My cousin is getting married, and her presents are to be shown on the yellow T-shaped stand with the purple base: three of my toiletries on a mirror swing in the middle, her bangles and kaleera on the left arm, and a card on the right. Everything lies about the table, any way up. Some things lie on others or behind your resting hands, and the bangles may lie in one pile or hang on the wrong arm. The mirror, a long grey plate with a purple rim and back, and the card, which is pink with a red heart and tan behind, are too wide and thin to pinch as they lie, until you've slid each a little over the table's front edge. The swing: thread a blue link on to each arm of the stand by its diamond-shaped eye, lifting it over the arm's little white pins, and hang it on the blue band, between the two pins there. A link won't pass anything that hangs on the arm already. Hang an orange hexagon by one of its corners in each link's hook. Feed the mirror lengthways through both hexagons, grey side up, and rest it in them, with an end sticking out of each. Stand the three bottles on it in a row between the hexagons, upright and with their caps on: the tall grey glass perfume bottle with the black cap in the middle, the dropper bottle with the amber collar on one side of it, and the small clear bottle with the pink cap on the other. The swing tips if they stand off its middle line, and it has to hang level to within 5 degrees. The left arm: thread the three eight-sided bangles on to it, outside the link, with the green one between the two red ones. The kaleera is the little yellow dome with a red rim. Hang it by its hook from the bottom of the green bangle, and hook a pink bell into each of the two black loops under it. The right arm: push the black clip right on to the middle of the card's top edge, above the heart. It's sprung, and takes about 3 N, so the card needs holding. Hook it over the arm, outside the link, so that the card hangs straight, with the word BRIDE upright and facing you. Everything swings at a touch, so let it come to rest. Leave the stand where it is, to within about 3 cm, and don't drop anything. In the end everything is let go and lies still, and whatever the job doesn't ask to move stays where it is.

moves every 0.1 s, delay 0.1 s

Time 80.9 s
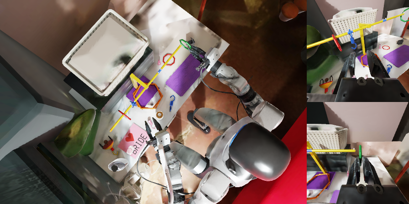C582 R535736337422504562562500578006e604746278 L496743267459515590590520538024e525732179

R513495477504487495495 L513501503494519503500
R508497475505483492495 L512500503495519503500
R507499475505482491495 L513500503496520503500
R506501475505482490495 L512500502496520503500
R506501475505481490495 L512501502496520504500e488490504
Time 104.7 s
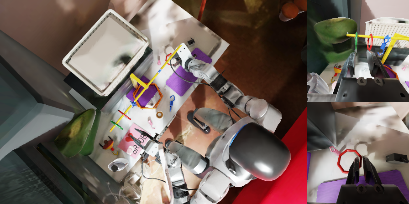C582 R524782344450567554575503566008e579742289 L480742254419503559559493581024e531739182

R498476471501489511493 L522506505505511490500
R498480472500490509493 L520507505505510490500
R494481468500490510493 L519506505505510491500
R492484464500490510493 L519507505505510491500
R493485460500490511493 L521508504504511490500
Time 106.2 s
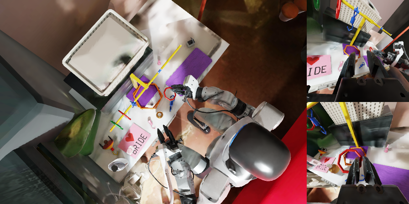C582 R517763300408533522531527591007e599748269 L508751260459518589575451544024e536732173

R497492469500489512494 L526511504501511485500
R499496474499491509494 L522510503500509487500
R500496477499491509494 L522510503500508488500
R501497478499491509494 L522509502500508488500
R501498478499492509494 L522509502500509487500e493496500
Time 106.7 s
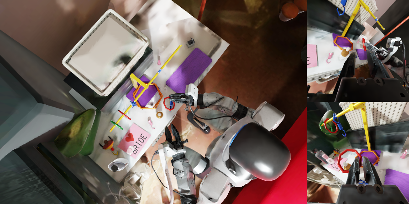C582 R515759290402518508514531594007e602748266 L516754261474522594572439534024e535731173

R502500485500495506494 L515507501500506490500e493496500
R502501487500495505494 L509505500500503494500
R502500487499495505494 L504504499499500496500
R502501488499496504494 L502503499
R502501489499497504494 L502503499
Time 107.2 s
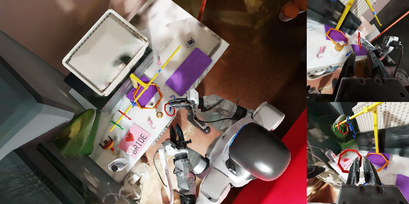C582 R515758284400508499502530595007e603747265 L521755262482523596569433529024e534730173

R502501489499497503494 L502502500
R502501488499496503494 L502502500
R502501489499496503494 L503502499
R502502493498498502494 L503502499
R502502496 L503502499
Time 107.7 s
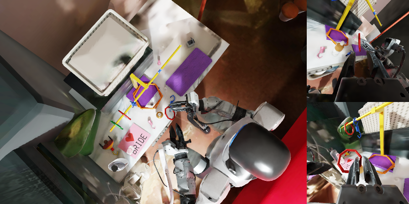C582 R515757280400502494495530595007e603747265 L521755262482524595568433529024e534730173

R502501497 L502503499
R502501497 L502503499
R502502497 L502503499
R502502497 L502503499
R502502498 L502503499
R502502498 L502502499
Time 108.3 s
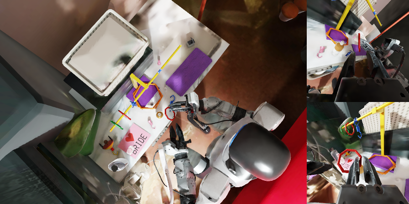C582 R515757280400501493494530595007e603747264 L521755262482524595568433529024e534730173

R502502498 L502502499
R502501498
R502502498
R502502498
R502502498
R502502498
R502501498
R502501498
hold
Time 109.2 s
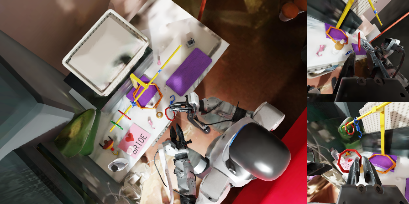C582 R515758279400502493494531595007e603747264 L521756262483525595567432530024e534730173

hold
hold
hold
hold
hold
hold
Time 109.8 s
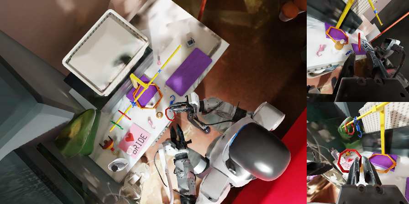C582 R515758279400502494494531595007e604747264 L521756262483525595567432530024e533730173

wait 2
L498502506501500498500
L496504511501500495500
L496504510501500495500
L497505508500500497500
L498504508
L498503509
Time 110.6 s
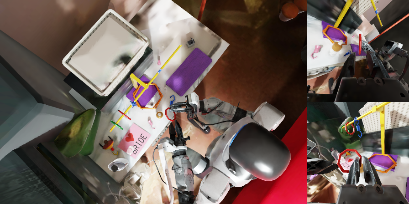C582 R515758279400502494494532595007e604747264 L520757266484524596564429528024e532733176

L498503508
L498503508
L498503508
L498503507
L498502504499500500477
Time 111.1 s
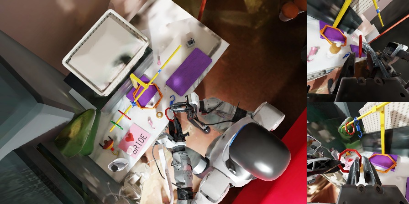C582 R515758279400502494494532595007e604747264 L520758269484524596564429528024e532736179

L499501502499500500477
L499500501500500500490
hold
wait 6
R500500500500500500514
R500500500500500500514
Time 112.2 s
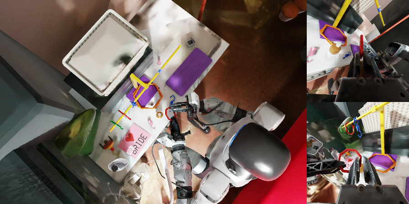C582 R516758279400502494495532595008e604747264 L520759270485524596564429528006e531737180

R500500500500500500510
hold
hold
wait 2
R510500502
R520500502
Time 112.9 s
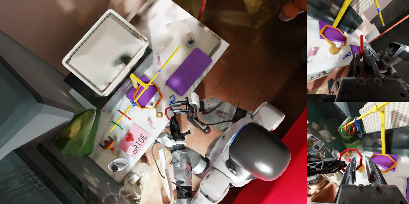C582 R516758279400502493494532595019e605747263 L519758270485524596564429528006e531737180

R526499503
R526497504
R517497504
R508497503
R502499503 L489499489499499504496
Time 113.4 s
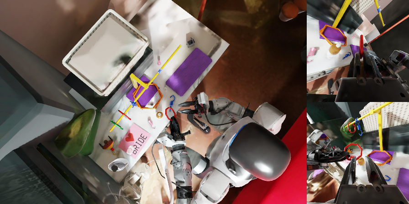C582 R525758279400502493494532594019e611744262 L520758270485524596564429528006e531736179

R501500502 L478499479498499509496
R501501502 L471497476498500512496
R501503503505499496509 L468495477499499513496
R500505504510498492509 L466495475499498513496
R500506504513498490505 L467495476499498513496
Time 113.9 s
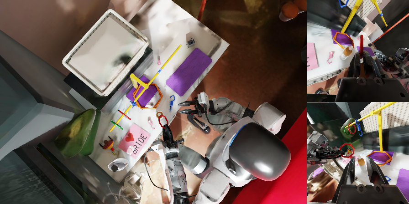C582 R525758279400503492493530595025e612744262 L511759261481525595573439531006e529729175

R499507504513498490500 L465494477498497512496
R499508504513498490500 L462494478498495512496
R499507504512498490500 L464494479498494511496
R500507504513498490500 L462493480498491511496
R500507505514498490500 L459492480498489511496
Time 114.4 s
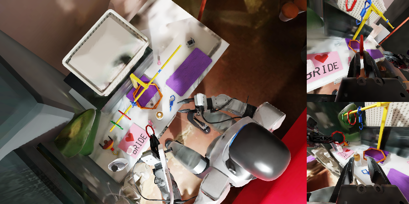C582 R524760280402519490492513599028e612744267 L497757251472525593579452537006e528722172

R500507505513498490500 L459492481498489510496
R499507505513497490500 L458492481498489510496
R500507506513497489500 L457491482497488510496
R500507506512498490500 L459490483497488509496
R500508506513497489500 L459485487496489511496
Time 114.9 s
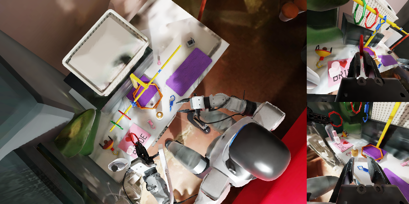C582 R524762280407535488486497599028e611744273 L482755244456523587578462550006e527720171

R500509507515496489500 L457481490495491512496
R501507507512497491500 L465483493496493511496
R501507507512496490500 L469480498494495511496
R500507507513495489500 L469473503493497513496
R501506507512496491500 L473474504493499512496
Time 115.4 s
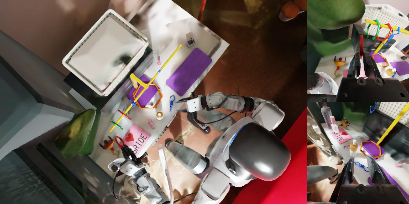C582 R523765281414549488477482596028e608744280 L468748242445521581577476559006e523719173

R501507507511496491500 L474473506492499512496
R501507509511495490500 L474471509491500513496
R500506509512495491500 L475469510491501514496
R501507509513494489500 L483483503493500508496
R500508510514492488500 L489493497496498504496
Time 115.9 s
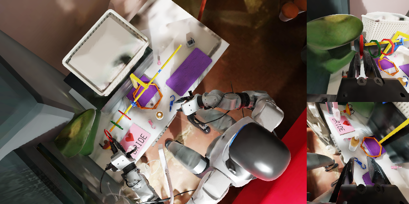C582 R523768281423563488463472589028e601743288 L460737248444520580581494558006e517715177

R499508512515491486500 L492495496498498503496
R500510512515491485500 L492492497499498504496
R501511513515491485500 L492492497499498504496
R501511514514490486500 L492491497500498504496
R500509514513489486500 L493491497500499504496
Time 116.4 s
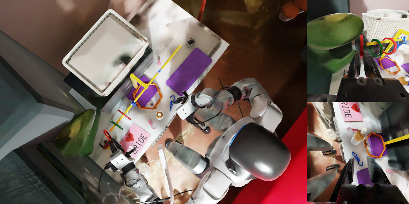C582 R522771282440579488441465573028e590738298 L459738247444522580581496558006e516714177

R499508514513489486500 L493491497500499504496
R498508514512489486500 L492491497500498504496
R498508514511489486500 L492491497500498504496
R497507515510488487500 L492491497500498504496
R497506514510487487500 L493491498500499504496
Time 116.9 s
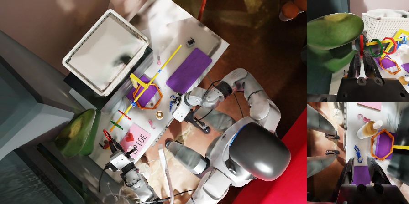C582 R523775284461592490419471551028e579730304 L459738247444522580581496558006e516714177

R496505514509487487500 L493491498500499504496
R494504514509487487500 L492491497500498504496
R494504512508487488500 L493491497500498504496
R493503513509487488500 L493491498500498503496
R493500512506493493500 L493491498500499503496
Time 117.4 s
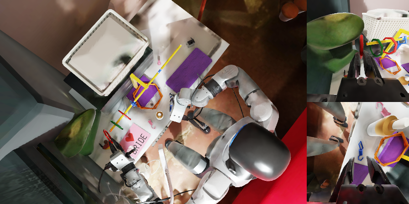C582 R523779285485599495404486525028e570723305 L459738247444522580581496558006e516714177

R493497511503498498500 L493490498500499503496
R493494509501502502500 L492490498500498504496
R491493509502503503500 L492490497500498504496
R490493510502503503500 L492490498500498504496
R490492509502503503500 L493491498500499503496
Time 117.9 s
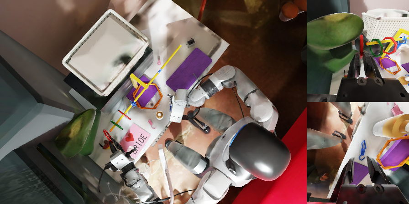C582 R524780286492600497402493519028e567722304 L459738247444522580581496558006e516714177

R489492508501503504500 L493491498500499504496
R489492508501503504500e501501500 L493491497500498503496
R489492508502503504500 L492491497500498503496
R488491509502503505500 L493491497500498504496
R489491510502503504500 L493490498500499504496
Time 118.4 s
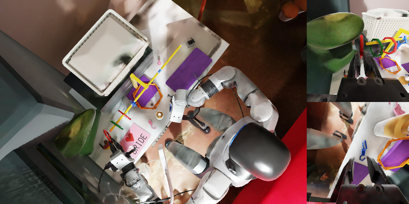C582 R524781286492600497402493518028e568723304 L459738247444522580581496558006e516714177

R489492509501503504500 L493490498501499504496
R490492509501503504500 L493490498501499504496
R489492510502503504500 L492490498500498504496
R490492510502504504500 L492490497500498504496
R490492509502504504500 L492491498500498503496
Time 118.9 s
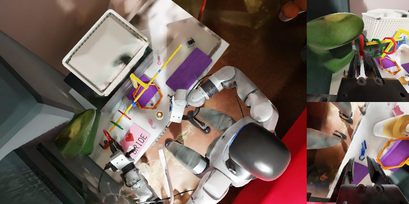C582 R524780286492600497402493518028e568723304 L459738247444522580581496558006e516714177

R490492509502503504500 L493491498500499503496
R490492509501503504500 L493491497500498503496
R490492508501503504500 L493491497500498504496
R490492508501503504500 L493491497500498504496
R490493509501503504500 L493490498500499504496
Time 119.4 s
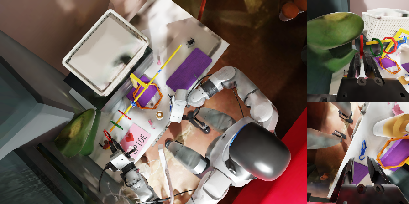C582 R524780286492600497402493518028e568723304 L459738247444522580581496558006e516714177

R490493509501503504500 L493490498500499504496
R490492509501503504500 L493490498500499504496
R490492509502504504500 L492490498500498504496
R490492509502504504500 L492490498500498504496
R490492509501503504500 L492490498500498504496
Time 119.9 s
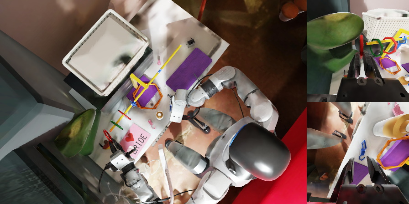C582 R524780286492600497402493519028e568723304 L459738247444522580581496558006e516714177

R490492508501502504500 L493491498500499503496
R490493508501503504500 L493491498500499503496
R490493509501504504500 L494492497500499503496
R490492509501503504500 L494492498500499503496
R490492509501503504500 L495492498500499503496
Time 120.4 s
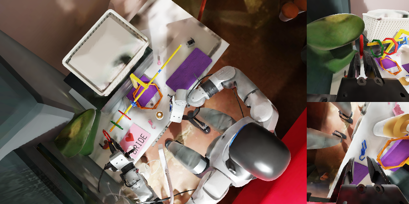C582 R524780286492600497402493518028e568723304 L459738247443522579581496559006e516714177

R490492509502503504500 L495493498500499503496
R490492509502504504500 L495493498500499503496
R490492509502504504500 L495493498500499503496
R490492508501503504500 L495493498500499503496
R490492508501502504500 L495493498
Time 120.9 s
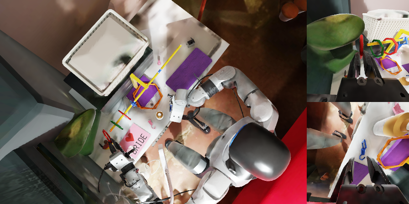C582 R524780286492600497402493519028e568723304 L459738247443522579581497559006e516714177

R489492508501502504500 L495493498
R490492508501503504500 L495493498
R490493509502503504500 L496494499
R490492509502504504500 L497496499
R490492509502503504500 L498498500
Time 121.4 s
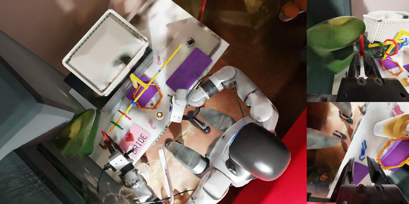C582 R524780286492600497402493518028e568723304 L458736247442521579581498559006e516714177

R490492508501503504500 L499498500
R489493508501503504500
R490493508501503504500
R490493509501503504500
R490492509502503504500
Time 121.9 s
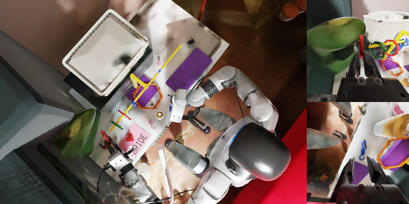C582 R524780286492600497402493518028e568723304 L458736247442520579580498559006e516714177

R490492509502503504500
R490492509502503504500
R489492509501503504500
R489492509501503504500
R490492509502503504500
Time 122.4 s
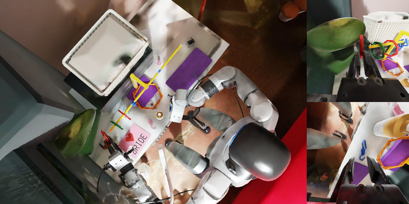C582 R524780286492600497402493518028e568723304 L458736247442520579581499559006e516714177

R490492509502503504500
R490492509502503504500
R490492509501503504500
R489492509501503504500
R490492509502503504500
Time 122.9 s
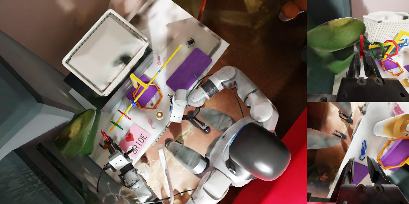C582 R524780286492600497402493518028e568723304 L458736247442520579581499559006e516714177

R490492509502503504500
R489492509502503504500
R489492508501503504500
R489492509501503504500
R489492509501503504500 L504501505500493499496
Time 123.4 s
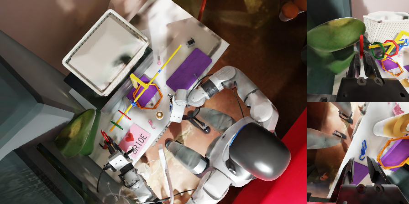C582 R524780286492600497402493518028e568723304 L458736247442520579581499559006e516714177

R490492509502503504500 L507502511499487499496
R490492509502504504500 L512504515499487499496
R490492509502504504500 L513507515498490498496
R489492508501503504500 L512508514498494499496
R489492508501502504500 L512508513
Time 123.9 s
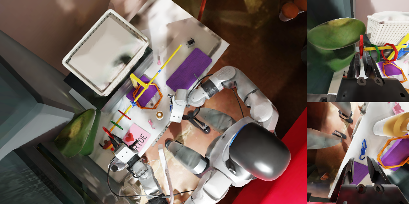C582 R524780286492600497402493519028e568723304 L460736251431521569570499571006e515716179

R489492508501502504500 L510511509
R490492508501503504500 L507512507
R490492509502504504500 L504513505
R490492509502504504500 L503514503
R490492509502503504500 L501510501500501499514
